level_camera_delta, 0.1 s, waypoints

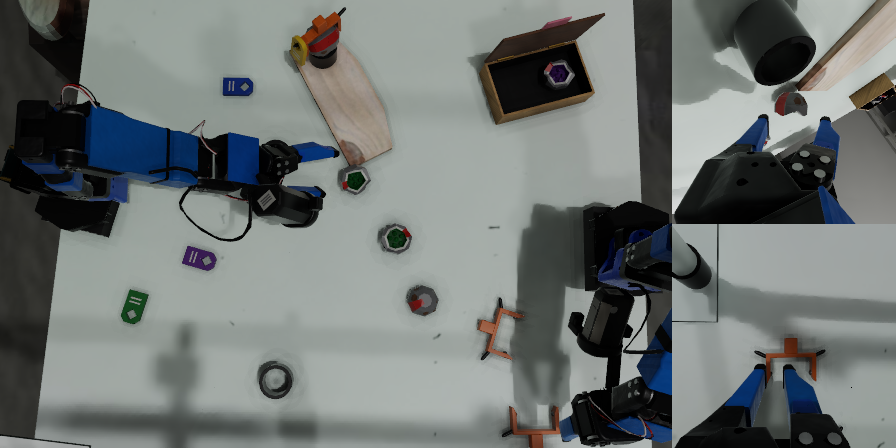R 260 644 -124, -11 93 -36, -99 -12 -1, 16. L -21 672 167, 77 64 2, 35 -45 82, 45. Camera 722, 0 99 16, 100 0 0

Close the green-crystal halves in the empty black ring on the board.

R500500500500500500501 L517499501500500505501
